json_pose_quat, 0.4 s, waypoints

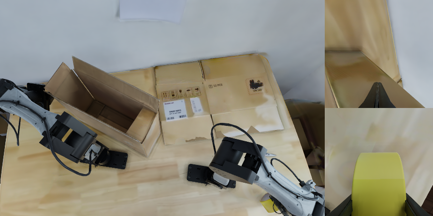R -51 -464 117, 19 -18 -97, -74 -68 -2, 45. L 179 429 209, 56 -10 -82, 83 3 56, 0. Camera -99 -40 970, 36 6 -93, 16 -99 0
{"right": {"position": [-0.051, -0.464, 0.117], "rotation": [0.046, 0.907, -0.400, 0.124], "gripper": 0.045}, "left": {"position": [0.179, 0.429, 0.209], "rotation": [0.247, 0.676, 0.673, 0.171], "gripper": 0.000}}

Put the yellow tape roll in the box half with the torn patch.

{"right": {"position": [0.048, -0.484, 0.194], "rotation": [0.130, 0.941, -0.265, 0.167], "gripper": 0.000}, "left": {"rotation": [0.247, 0.676, 0.673, 0.170]}}
